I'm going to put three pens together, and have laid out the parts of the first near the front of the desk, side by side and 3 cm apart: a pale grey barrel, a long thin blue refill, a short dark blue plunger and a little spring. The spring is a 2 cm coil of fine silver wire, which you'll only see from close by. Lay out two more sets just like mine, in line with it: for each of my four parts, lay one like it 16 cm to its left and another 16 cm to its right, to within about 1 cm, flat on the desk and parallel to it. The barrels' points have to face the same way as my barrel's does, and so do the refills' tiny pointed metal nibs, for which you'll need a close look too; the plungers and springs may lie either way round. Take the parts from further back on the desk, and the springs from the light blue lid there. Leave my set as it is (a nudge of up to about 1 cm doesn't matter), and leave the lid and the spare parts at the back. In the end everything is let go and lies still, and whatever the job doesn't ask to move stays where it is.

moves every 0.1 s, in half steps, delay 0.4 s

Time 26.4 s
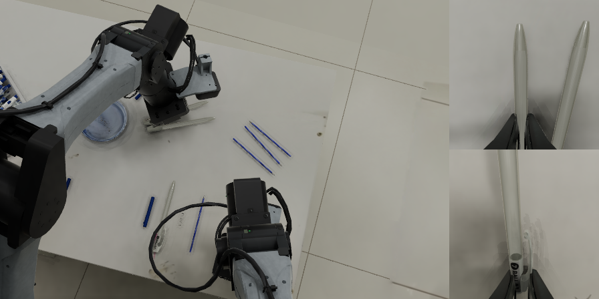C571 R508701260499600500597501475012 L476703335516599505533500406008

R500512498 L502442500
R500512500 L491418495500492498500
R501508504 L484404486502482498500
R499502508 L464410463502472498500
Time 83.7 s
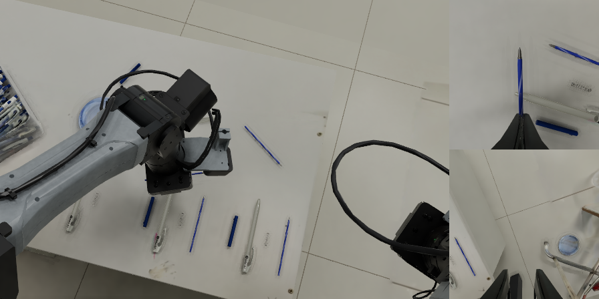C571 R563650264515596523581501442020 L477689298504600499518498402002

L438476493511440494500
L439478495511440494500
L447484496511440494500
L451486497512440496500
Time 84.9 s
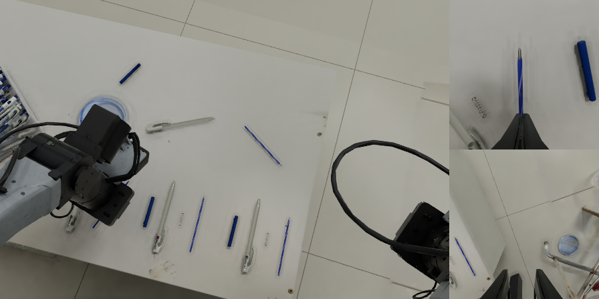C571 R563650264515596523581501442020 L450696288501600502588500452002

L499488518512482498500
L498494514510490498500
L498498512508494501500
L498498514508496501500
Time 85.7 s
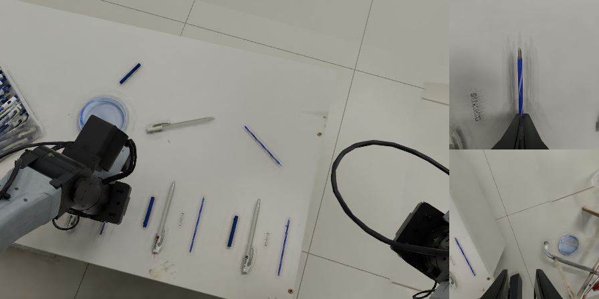C571 R563650264515596523581501442020 L449701288502600505597500475002

L498482510506498501500
L498482510506498501500
L498482510506498501500
L498482512506498501500
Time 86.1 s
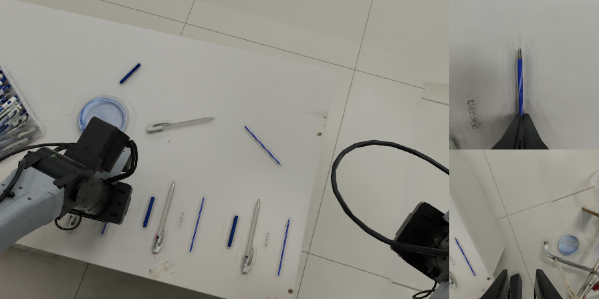C571 R563650264515596523581501442020 L449702289502600505597500475002

L500482512506498499500
L502482512506498499500
L502484510
L501490506
hold
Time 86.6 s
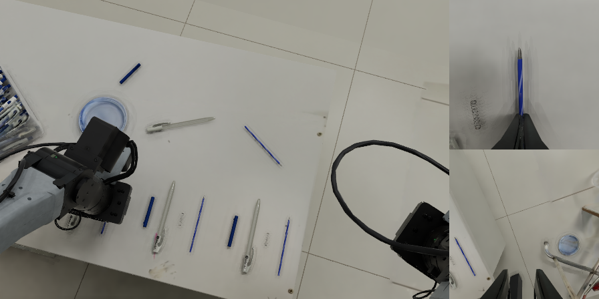C571 R563650264515596523581501442020 L448702289501600506597501476002

hold
hold
hold
hold
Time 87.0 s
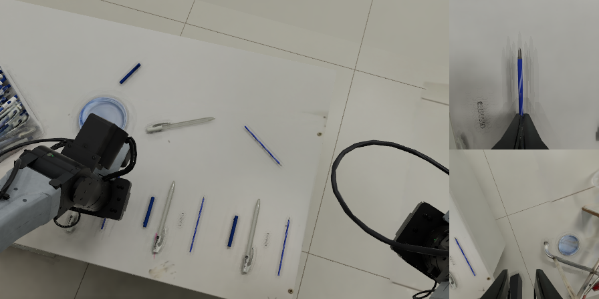C571 R563650264515596523581501442020 L449700290501600509597501476002

L500506500
L500512500
L502512500
L500514498
L499516496
L499516496
L499516494
L497516492
L497516492
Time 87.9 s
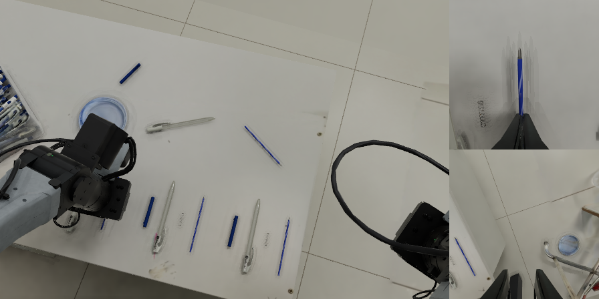C571 R563650264515596523581501442020 L449700290501600509597501476002

L497518492
L497516492
L497514492
L499506496
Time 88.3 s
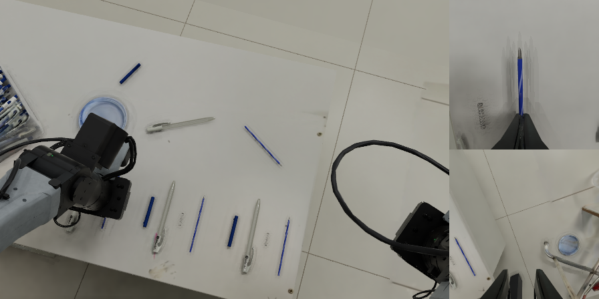C571 R563650264515596523581501442020 L449700291502600509597501477002

hold
hold
hold
L500500498500502500518
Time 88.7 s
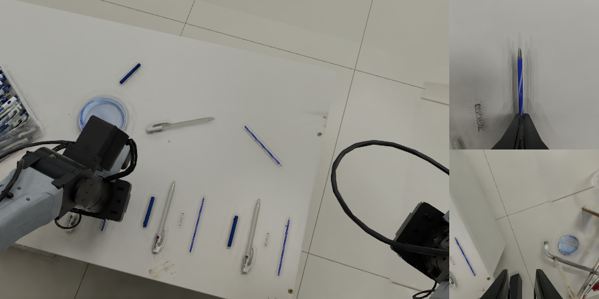C571 R563650264515596523581501442020 L448702290501600508597501477002

L500500498500502500518
L500500498500500500512
hold
hold
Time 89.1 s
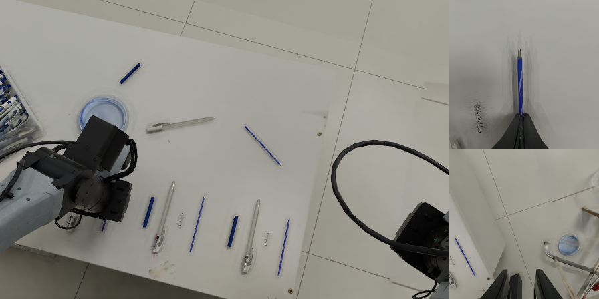C571 R563650264515596523581501442020 L448702290501600508597501477008

hold
L500476500
L500452500
L499428506
L496408513506502497500
L483408519506502497500
L468416517
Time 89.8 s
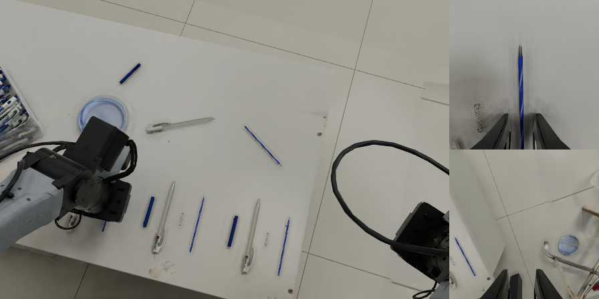C571 R563650264515596523581501442020 L448702289500600507597501477019

L456426517502502500500
L454430519
L453432521504506497500
L454432527504508497500
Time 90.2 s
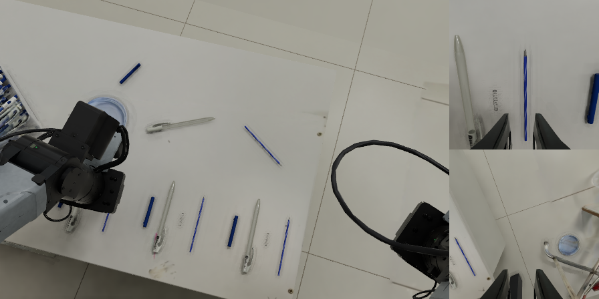C571 R563650264515596523581501442020 L447690293502599510597501477019

L457440525504508497500
L463444524504508497500
L481462511503508495500
L495476505501508496500
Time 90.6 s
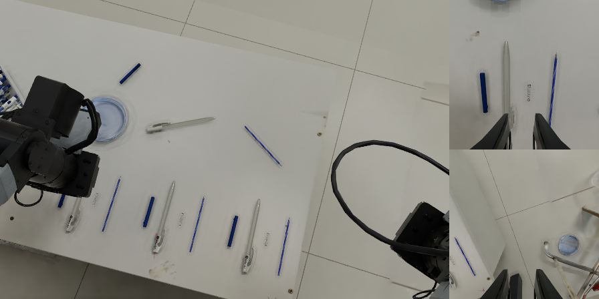C571 R563650264515596523581501442020 L439682297500599511598502480019

L506486499499508496500
L506486501501506496500
L507486503501504496500
L507486505503504495500
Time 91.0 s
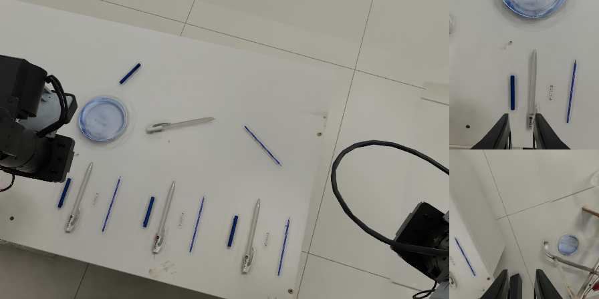C571 R563650264515596523581501442020 L432676301500599513598503479019

L507486505
L505490503
L502492502
L500494500
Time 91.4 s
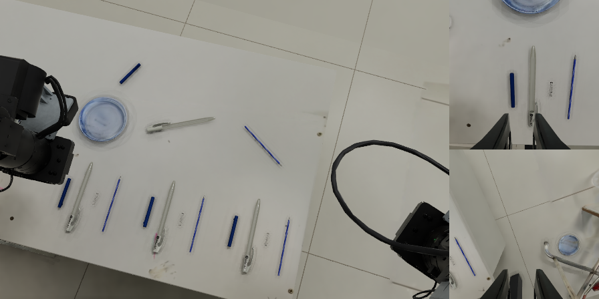C571 R563650264515596523581501442020 L433675300501599512597502477019

L500496500
L498496502
hold
hold
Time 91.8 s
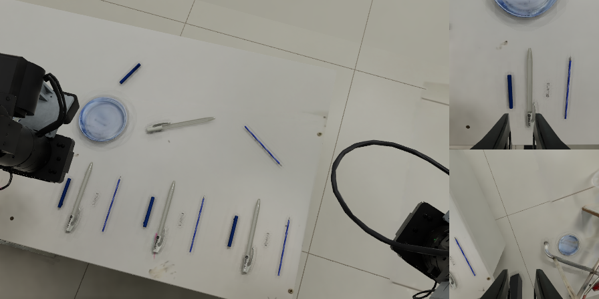C571 R563650264515596523581501442020 L433675300502599513597501476019

hold
hold
hold
hold
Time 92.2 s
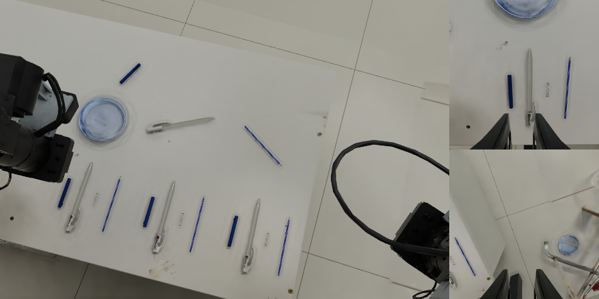C571 R563650264515596523581501442020 L433674300502599513597501476019

hold
hold
hold
hold
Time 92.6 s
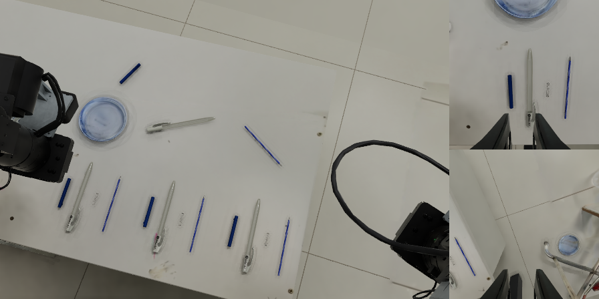C571 R563650264515596523581501442020 L433674301502599513597501476019

hold
hold
hold
hold
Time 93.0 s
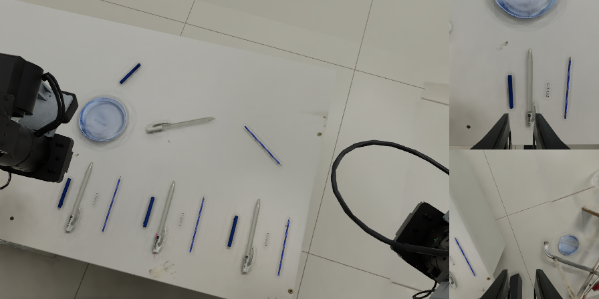C571 R563650264515596523581501442020 L433674301502599513597501476019

done
